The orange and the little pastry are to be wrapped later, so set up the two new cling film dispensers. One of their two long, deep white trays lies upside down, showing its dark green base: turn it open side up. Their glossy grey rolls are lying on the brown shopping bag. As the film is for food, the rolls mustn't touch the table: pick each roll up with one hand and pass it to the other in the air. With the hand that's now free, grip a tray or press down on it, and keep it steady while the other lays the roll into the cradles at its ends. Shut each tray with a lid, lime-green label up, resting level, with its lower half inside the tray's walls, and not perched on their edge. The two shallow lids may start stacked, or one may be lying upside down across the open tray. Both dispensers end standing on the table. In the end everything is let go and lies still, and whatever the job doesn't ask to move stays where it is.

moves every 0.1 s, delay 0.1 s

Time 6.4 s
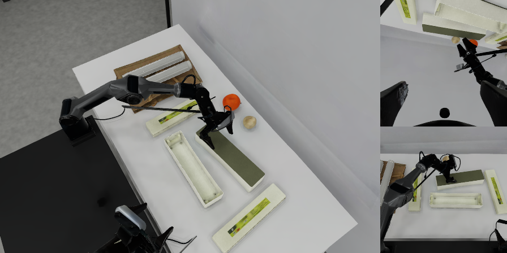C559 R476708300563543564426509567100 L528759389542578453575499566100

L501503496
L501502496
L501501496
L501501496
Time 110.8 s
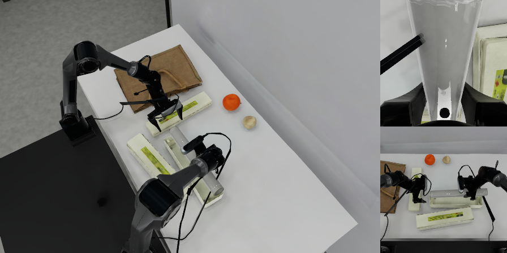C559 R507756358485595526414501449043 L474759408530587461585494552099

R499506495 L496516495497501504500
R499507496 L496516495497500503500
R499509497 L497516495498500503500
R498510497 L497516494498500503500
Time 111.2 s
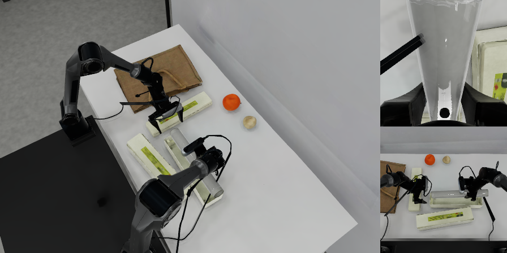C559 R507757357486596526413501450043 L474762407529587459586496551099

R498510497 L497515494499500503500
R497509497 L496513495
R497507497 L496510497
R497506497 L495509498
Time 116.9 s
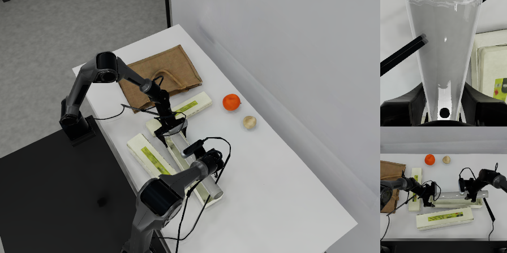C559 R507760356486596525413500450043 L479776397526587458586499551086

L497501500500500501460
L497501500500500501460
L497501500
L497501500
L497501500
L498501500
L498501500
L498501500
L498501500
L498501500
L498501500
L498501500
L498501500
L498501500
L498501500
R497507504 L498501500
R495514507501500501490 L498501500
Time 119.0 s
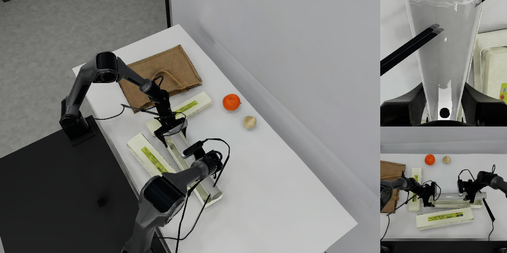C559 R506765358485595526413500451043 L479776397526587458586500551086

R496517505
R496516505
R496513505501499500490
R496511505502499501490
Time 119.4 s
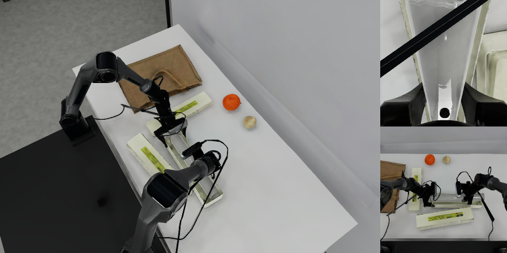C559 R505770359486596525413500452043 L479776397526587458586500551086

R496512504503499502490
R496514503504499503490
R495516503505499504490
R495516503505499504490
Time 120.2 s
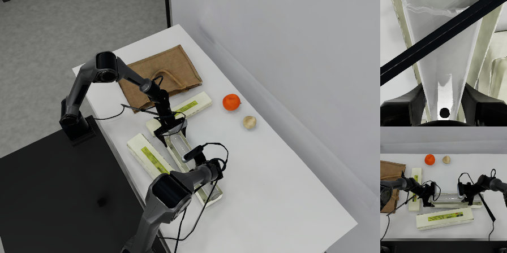C559 R505772359481592534413501451043 L478776397525587458586500551086

R496523501500499501490
R497525500500499501490
R498526498
R497526498
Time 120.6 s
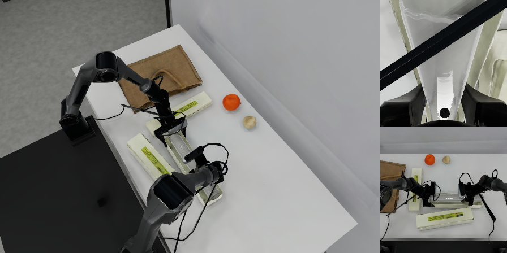C559 R505772360480590538413501450043 L478776397525587458586500551086

R497526498
R497526498497500500490
R497526498496500500490
R497526498496500500490
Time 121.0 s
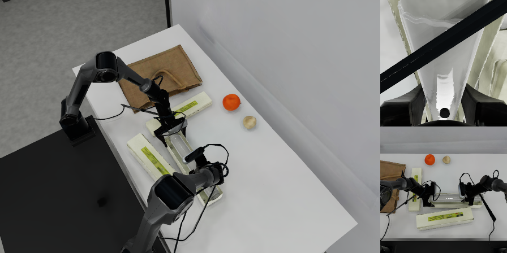C559 R505772360479590539413501450043 L478776397525587458586500551086

R497526498496500500490
R497526498496500500490
R497526498496500500490
R497526498496500500490
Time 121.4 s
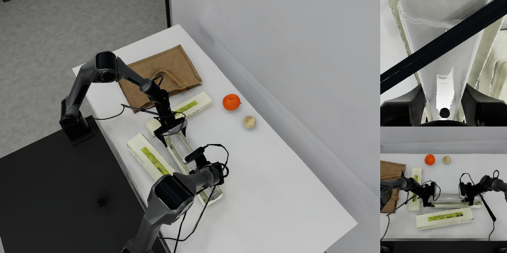C559 R505772360479589540413501450043 L478776397525587458586500551086

R497526498496500500490
R497526498495500500490
R497526498495500500490
R497526498495500500490
R500500500500500500490
hold
R499503500
R498503500
R498501500
R496497499498500501490
R496495498
R496495498
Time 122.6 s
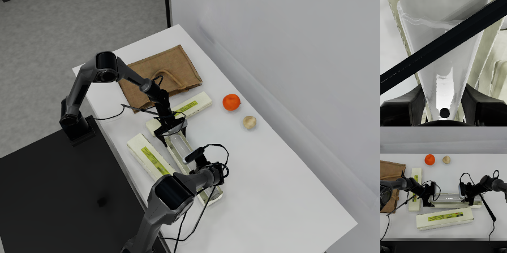C559 R505772360479589539413501450043 L478776397525587458586500551086

R497495499
R497496500
R497496501
R497496501
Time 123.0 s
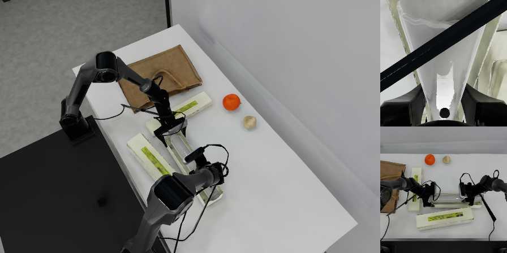C559 R505772359479590538413501450043 L478776397525587458586500551086

R497496501
R497496501
R497496501
R497496501
R498497501
R498498501
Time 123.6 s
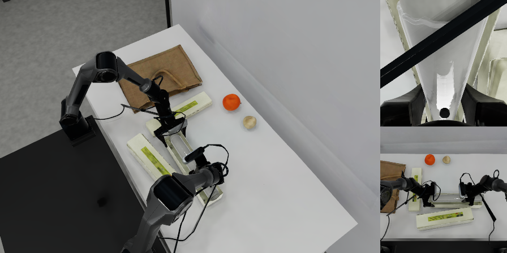C559 R505771359479590538413500451043 L478776397525587458586500551086

hold
hold
R498500502499500500490
R497500503498500501490
R496500505497500501490
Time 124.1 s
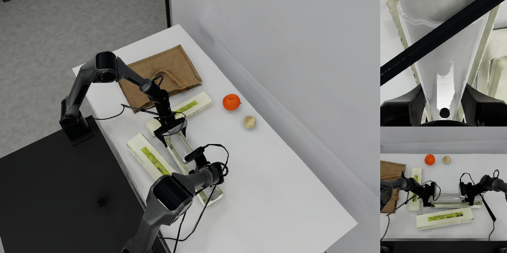C559 R505771359479590538413500452043 L478776397525587458586500551086

R496500506
R495502507498500501490
R494503507
R494504507499500502490
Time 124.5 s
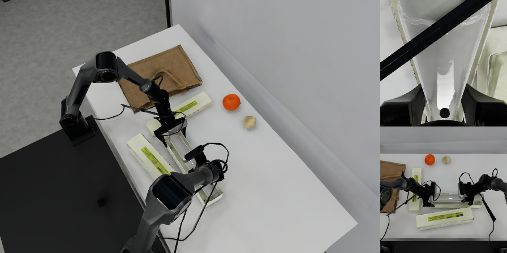C559 R505770359479591536413498451043 L478776397525587458586500551086

R494505508
R494507507499500503490
R493508507500500504490
R493509507500500504490
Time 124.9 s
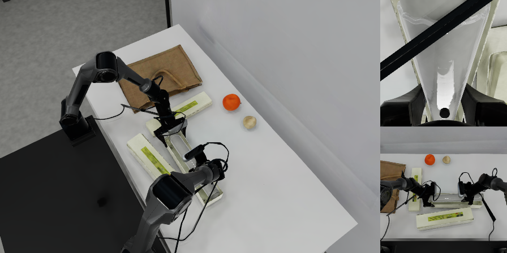C559 R505770360478591535413498451043 L478776397525587458586500551086

R493510507500500505490
R493512506501500505490
R492514506503501505490
R492516506504501505490
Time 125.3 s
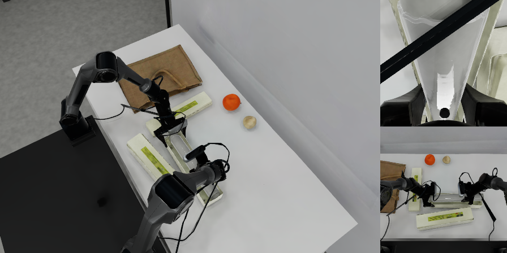C559 R505771360476590536413496451043 L478776397525587458586500551086

R492517506504501505490
R492516506502500504490
R493518505501501504490
R495519502501501503490
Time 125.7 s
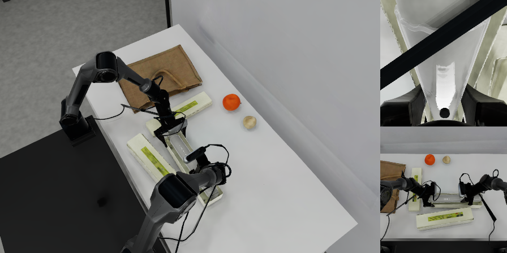C559 R504774360473588539413495451043 L478776397525587458586500551086

R498514500
R498513499
R498512498
R498511498
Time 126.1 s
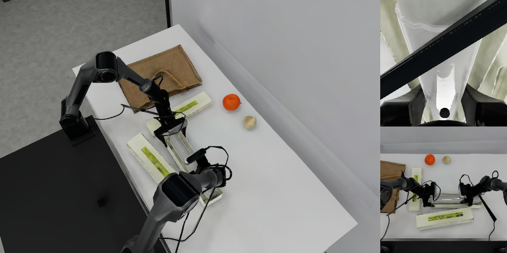C559 R504776361472587541413495451043 L478776397525587458586500551086

R498510498
R498510498
R498510498
R498509498
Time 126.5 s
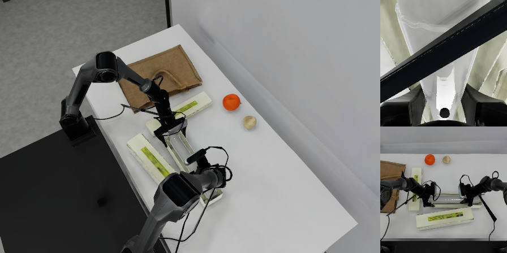C559 R504776361472587541413495451043 L478776397525587458586500551086

R498508498
R498508498
R499507499
R499506499
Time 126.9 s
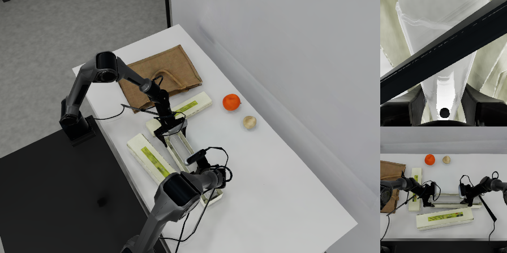C559 R504777360471587541413494451043 L478776397525587458586500551086

R499505499
R499505499
R499505499
R499504499
R499504499
R499504499
R499504499
R499504499
R499504499
R499503499
R499502499
hold
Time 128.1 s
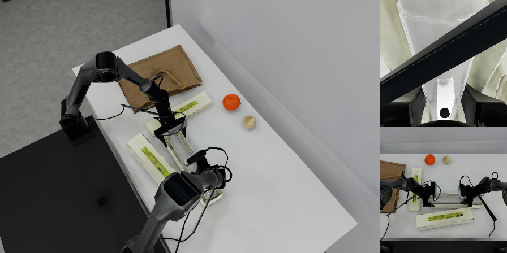C559 R504778360472587541413494451043 L478776397525587458586500551086

hold
R499501499500500500514
R499501499500500500506
hold
hold
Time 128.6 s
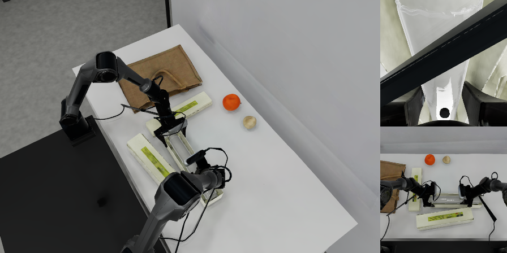C559 R504778360472587540413494452049 L478776397525587458586500551086

hold
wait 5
L500500500500500500515
L500500500500500500515
L500500500500500500513
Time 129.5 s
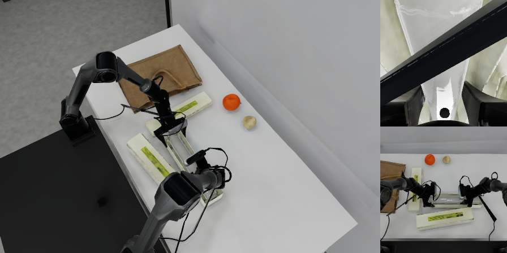C559 R504778360472587541413494452049 L478777397524587457586501551093

L503495504
L505493507500498498500
L505493506500498498500
L505493506501498498500
R500493500 L502483512501498498500
R500485500 L499472517501498498500
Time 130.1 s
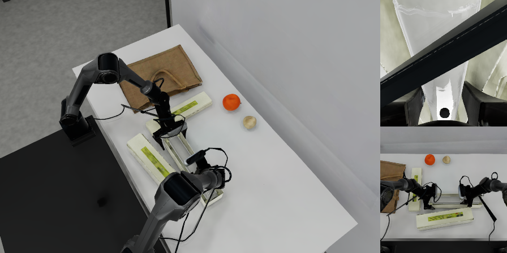C559 R504779360472587541413495452049 L477778395522587457587502549099

R500474500 L496459525501495498500
R499464501 L495452532501492499500
R500456499500500500500 L500461533502485501500
R502451498501502499500 L505474531502479503500
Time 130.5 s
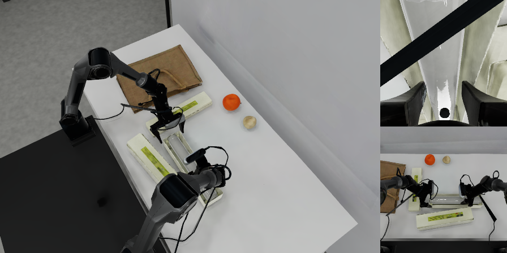C559 R503773359472587540412493452049 L475768400523588457586503551099

R507455493501507497500 L510484528503475504500
R511460487500511495500 L514488528503474503500
R513467481500514495500 L518488530504473501500
R514471477500516494500 L522487532505473500500
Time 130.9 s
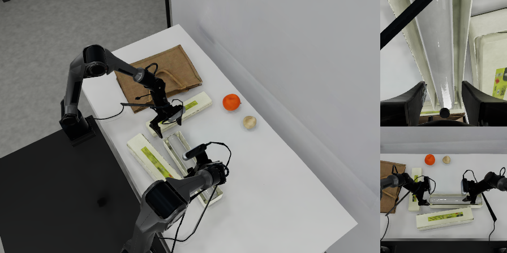C559 R504760357477588541409496458049 L474766405522590463572510569099

R516471476500516493500 L522487534505472499500
R518470475500517492500 L521487534505472499500
R519469474501517492500 L520488534505472499500
R518468473501517492500 L519488534505472498500
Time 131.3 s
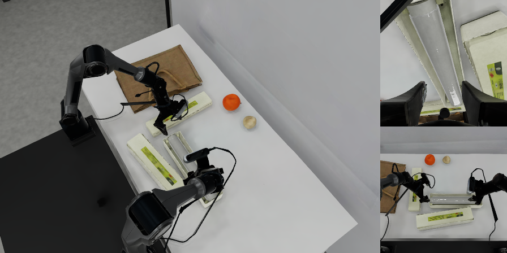C559 R507752348488589543404500474049 L477766411524593473552512585099

R517469474501516492500 L518489534505472498500
R517470474501516492500 L517489533505472498500
R516472474501516491500 L517489533505472497500
R516473474502517491500 L516490533504472497500
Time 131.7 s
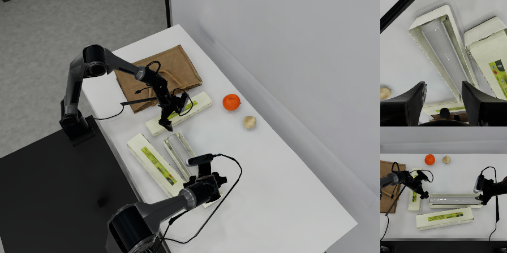C559 R511744340501590544401506490049 L479766418525595483527510596099

R515472473502517491500 L516491533504473496500
R515472472502517491500 L515491533504473496500
R515472472502516491500 L515492533504473496500
R515472472502516491500 L514492533504472495500
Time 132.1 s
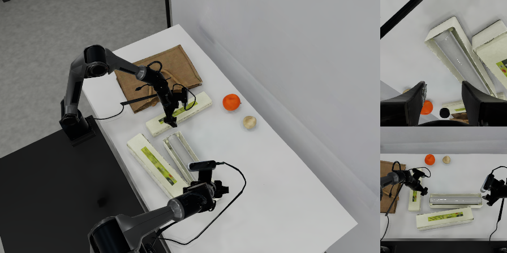C559 R514737331515589543401513507049 L480767424525597494501506600099

R514473473502516491500 L514492532504472495500
R512473473502516491500 L514491531504473495500
R511475475502515491500 L514491530503473495500
R510478478502514492500 L513490528503474495500
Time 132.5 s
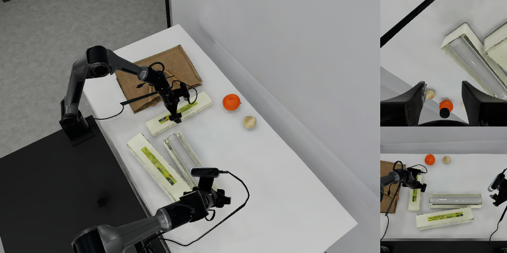C559 R517730322528587541405520523049 L481769430523597504473502596099

R508483485502510494500 L511490522502481495500
R508484487502509494500 L509493520502483496500
R508485488502508494500 L509496519503484496500
R508486490501507495500 L509495517502486495500
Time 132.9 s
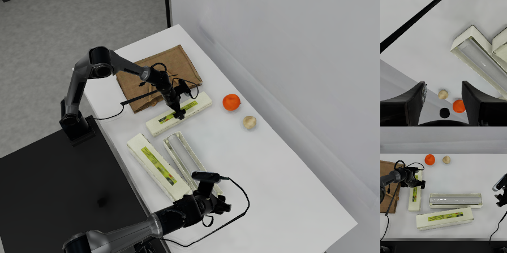C559 R518727318536585538409524533049 L482770435520597510455500589099

R507488493501505495500 L510496513502491495500
R507488495501504495500 L511496510502495495500
R506488495502504495500 L511497509502497494500
R506489496502504496500 L512497509502497494500
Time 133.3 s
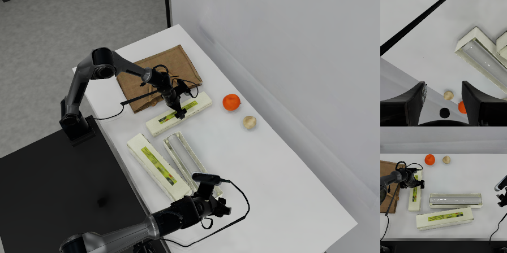C559 R518725316539585536410525536049 L482772437518598513448498585099

R506489496502504496500 L513497508501498493500
R506489496501503496500 L512497508501498493500
R506490497501502496500 L512494507501498493500
R506490497501502496500 L512492508501498494500
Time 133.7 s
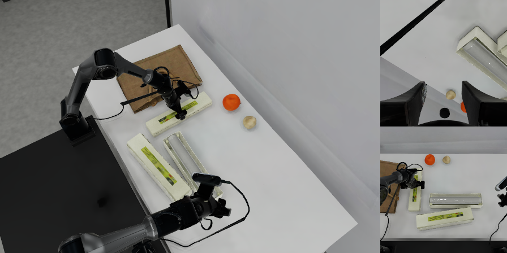C559 R518725315540584536411525538049 L482775437518597514447498585099

R506490498501502496500 L510491508501498494500
R505490498501502496500 L510490508501498494500
R505490498502502496500 L510489508501498494500
R505490499502501496500 L510490508501498494500
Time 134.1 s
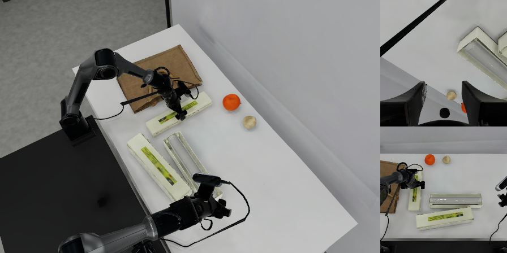C559 R519725315540584536412526539049 L482775437518597513447498585099

R505491499501501496500 L510490508501498494500
R505491499501501496500 L510489508501498494500
R505491500502501496500 L510490508501498494500
R505491500501501496500 L510490508501498494500
R505491500501501496500 L510490508501498494500
R505490500502501496500 L510490508501498494500
R505490500502501496500 L510490508501498494500
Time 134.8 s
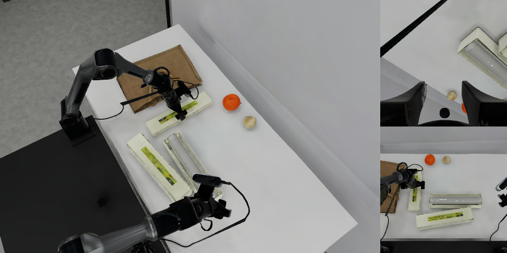C559 R519725314540584535412526539049 L482775437518597514447498585099

R505491500501501496500 L509490507501498495500
R505491500501501496500 L507491505501498496500
R505491500501501496500 L506492504501499497500
R505490500502501496500 L506492504501499497500
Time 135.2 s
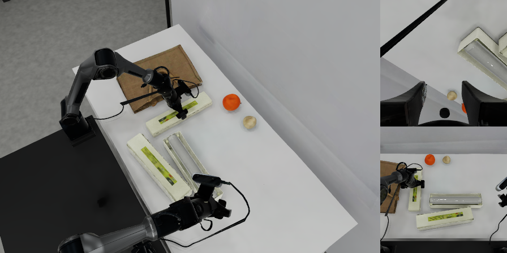C559 R519725314540584535412526539049 L483775438520597514446499584099

R505490500502501496500 L505493503
R505491500501501496500 L505493503
R505491500501501496500 L505493503
R505491500502501496500 L504493503
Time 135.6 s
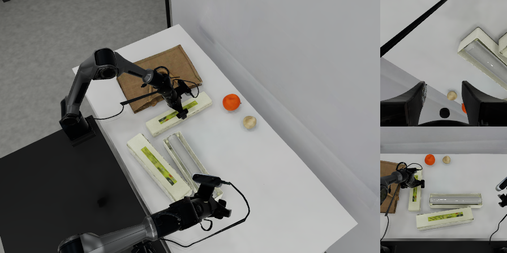C559 R519725314540584535412526539049 L484774438521597514446499584099

R505490500502501496500 L504493503
R505491500501501496500 L504493503
R506490500502501496500 L504493503
R505490500502501496500 L504493503
R505490500501501496500 L504494503
R505490500502501496500 L503496502
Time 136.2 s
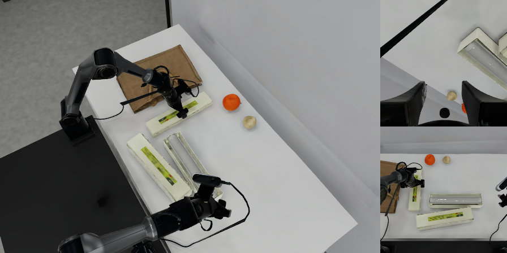C559 R519725314540584535412526539049 L484773438522596515446500584099

R505490500502501496500 L502498501
R505490500501501496500 L502499501
R505490500502501496500 L502499501
R505491500502501496500
R505491500501501496500
R505490500502501496500
R506490500502501496500
R506490500501501496500
R505490500502501496500
R505490500502501496500
R506490500501501496500 L500507500
R505490500502502496500 L500513500
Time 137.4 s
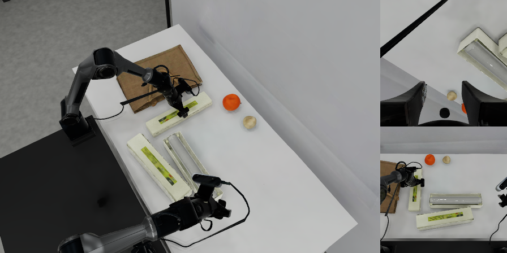C559 R519725314540584535412526539049 L485773439523596515445500584099

R505490500502501496500 L499517500
R505490500501501496500 L497519499
R506490500501501496500 L496518499
R506490500502501496500 L496517498
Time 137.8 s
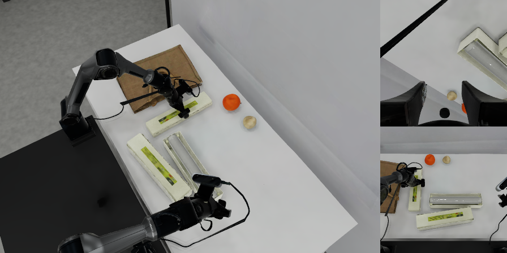C559 R519725314540584535412526539049 L486775439525596516445500584099

R505490500502501496500 L495516498
R505490500501501496500 L495516498
R505490500502501496500 L495516498
R505490500502501496500 L494514498
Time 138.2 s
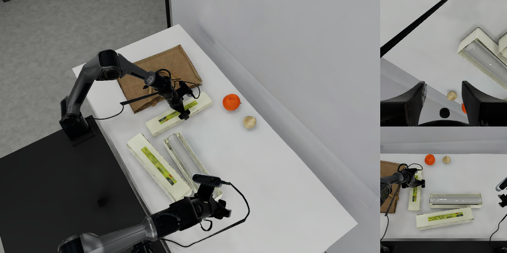C559 R519725314540584535412526539049 L486778439525596516445500584099

R505490500501501496500 L494511498
R505491500502501496500 L494509498
R505490500502501496500 L494508498
R505490500501501496500 L493508498
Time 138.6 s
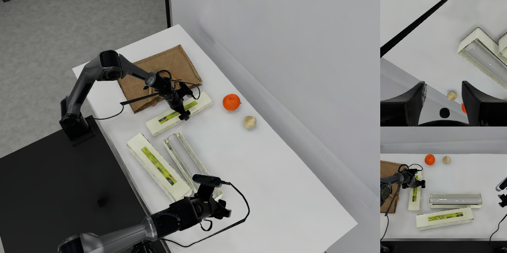C559 R519725314540584535412526539049 L487780439525596516445501584099

R506490500502501496500 L494508498
R506490500502501496500 L494508498
R506490500501501496500 L493508498
R505490500502501496500 L494507498
R505490501502501496500 L494507498
R505490501501501496500 L494507498
R505490500502502496500 L494507497
R506490500502501496500 L494507498
R506490500502501496500 L494507498
R505490500501501496500 L494506498
R505490500501501496500 L494506498
R505490501502501496500 L494506498
R506490501502501496500 L494506498
R506490500501501496500 L494506498
R505490500501501496500 L495505498
